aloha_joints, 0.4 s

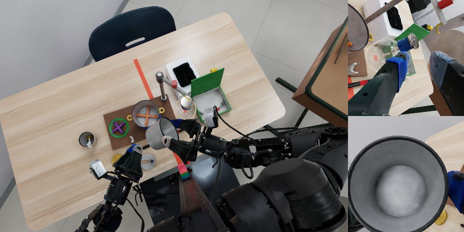R joints 2 62 -67 129 77 0 31, 201 -11 291, 69 73 0, 46 -43 -78, 86. L joints 5 -80 62 124 -89 -17 -34, 200 97 250, 72 -68 -17, -28 -51 82, 22. Camera 144 1 770, 18 -8 -98, -41 -91 0
[0.085, -1.393, 1.085, 2.164, -1.550, -0.301, -0.589, 0.24, 0.040, 1.076, -1.164, 2.245, 1.350, 0.006, 0.533, 0.92]

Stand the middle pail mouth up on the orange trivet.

[0.649, -1.167, 0.163, 2.155, -1.560, -0.024, 0.011, 0.24, 0.059, 0.964, -1.116, 2.292, 1.214, -0.345, 0.250, 0.69]
